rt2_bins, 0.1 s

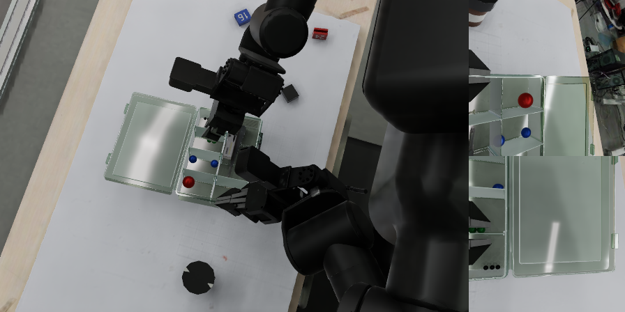R 306 -55 53, 30 27 -91, 8 -96 -26, 13. L 234 80 89, 71 24 -66, 8 -96 -26, 1. Camera 176 216 1103, 7 -22 -97, -96 -29 0

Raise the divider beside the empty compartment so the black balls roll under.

0 127 126 138 128 128 128 221 128 128 128 128 128 128 255
